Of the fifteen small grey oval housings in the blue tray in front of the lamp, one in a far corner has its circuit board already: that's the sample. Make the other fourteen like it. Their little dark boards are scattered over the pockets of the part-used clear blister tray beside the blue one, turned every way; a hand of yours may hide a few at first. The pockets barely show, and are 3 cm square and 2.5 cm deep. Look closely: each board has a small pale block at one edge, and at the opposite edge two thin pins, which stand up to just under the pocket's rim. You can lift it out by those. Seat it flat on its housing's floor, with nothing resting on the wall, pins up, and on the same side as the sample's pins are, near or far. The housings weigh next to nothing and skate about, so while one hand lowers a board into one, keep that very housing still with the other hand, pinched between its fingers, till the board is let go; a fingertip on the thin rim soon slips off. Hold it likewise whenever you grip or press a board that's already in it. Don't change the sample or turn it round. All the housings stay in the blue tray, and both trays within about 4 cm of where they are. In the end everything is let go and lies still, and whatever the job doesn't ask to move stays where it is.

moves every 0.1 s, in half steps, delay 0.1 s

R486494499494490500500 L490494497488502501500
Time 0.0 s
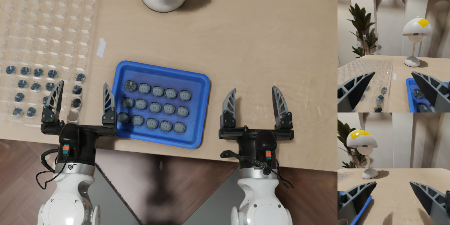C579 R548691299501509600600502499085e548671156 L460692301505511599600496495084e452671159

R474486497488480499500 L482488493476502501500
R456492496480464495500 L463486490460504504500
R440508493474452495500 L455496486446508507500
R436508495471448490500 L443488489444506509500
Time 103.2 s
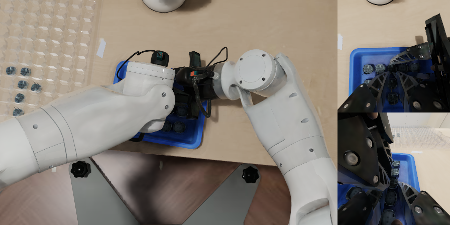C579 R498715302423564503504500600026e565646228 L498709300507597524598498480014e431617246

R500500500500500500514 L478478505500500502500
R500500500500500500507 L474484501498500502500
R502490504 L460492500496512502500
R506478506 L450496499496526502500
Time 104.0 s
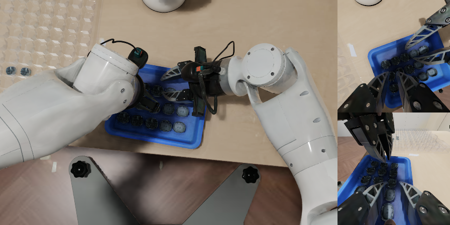C579 R501708302423564503504500600033e571646226 L482706298513598514579498438014e420610242

R515498449498492506500 L430500496494570508500
R523500437498490508500 L424500494495576510500e502428504
R526504432500488508500 L416500494497582510500e506426506
R524504431500488508500 L408498495499586512500e506438502
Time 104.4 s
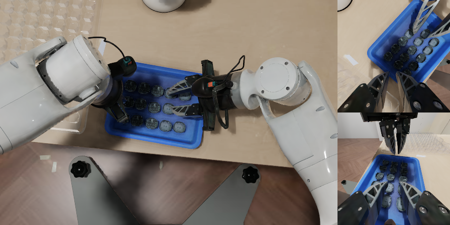C579 R505708291420560498497500600033e579648220 L472706297516599504538498408014e418603242

R519504445498492506500 L412498497499578512500
R514504459498494506500 L426498498501570510500
R505500480 L434500498502570508500
R502500494 L434500498502570508500
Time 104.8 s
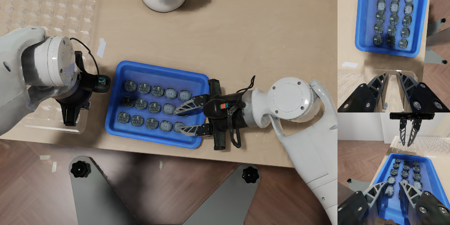C579 R509709282418557494493500600033e584650214 L457706296510599497481499402014e418595242

L432500498504568508500
L434498498504568506500e473498485
L436500493502570504500e471502484
L442502493502570502500
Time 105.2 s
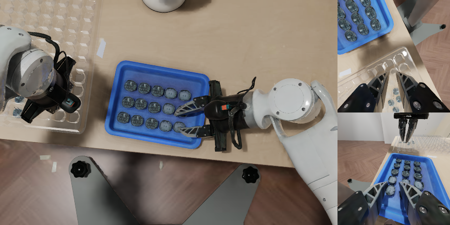C579 R508708282418557494493500600033e584650214 L444706295504600496433499426014e415593239

L438500495504568502500
L438500495502568502500
L438500493502570502500
L436500495504570500500e463508474
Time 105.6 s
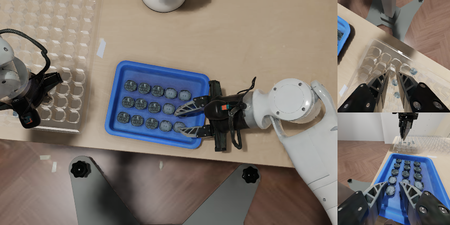C579 R508708282418557494493500600033e584649214 L429706294500600498402499479014e409593236

Re506492506 L440502493502564498500e463514474
Re506490506 L450506493500558498500
R504504500 L462506494500544500500
L472506496498530498500
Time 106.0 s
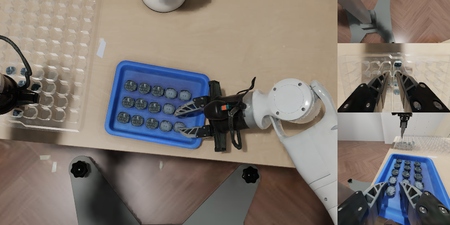C579 R508708282418557494492500600033e585649215 L420707292500600498402500519014e405594232

L486504499500514498500
L492502500e506492504
Le508490506
hold
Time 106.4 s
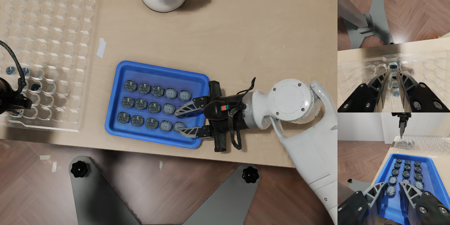C579 R508708282418557494492500600033e585649215 L419708292500600498402500522014e405595232

hold
hold
hold
hold
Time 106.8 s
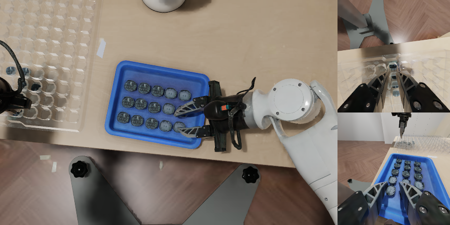C579 R508708282418557494493500600033e585649215 L419708292500600498402500522014e405594232

R494502500 L498502500
R490504499 L500506500500498500500
R486506497 L500508500
R484506497 L498510500500496502500e521490517
R486506497 L498508502e525486519
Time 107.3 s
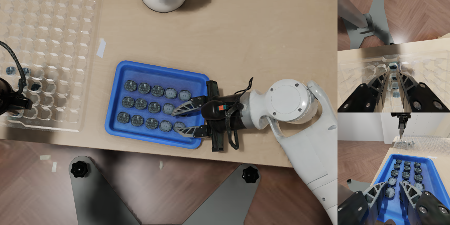C579 R506709282418557494493500600033e584649215 L419709292501600498402501519014e406594233

R488510497 L494504502
R488512497 L496506502
R488514497 L500508502
R488512497 L500510500e519496513
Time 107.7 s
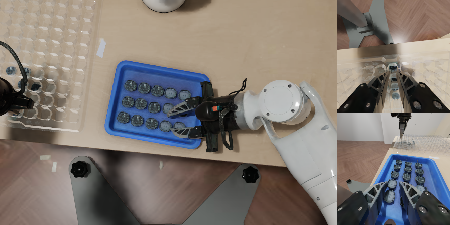C579 R504710282418557494493500600033e583650215 L419710292499600498402500520014e409593235

R492512496 L500512500e521494515
R494512496 L494512500
R496510496 L496510500
R498506496
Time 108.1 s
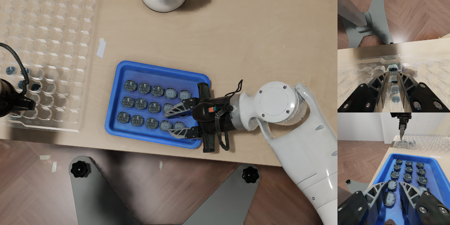C579 R503712282418557494493500600033e581650216 L419713292499600498402500520014e411593237

R500504498
hold
hold
hold
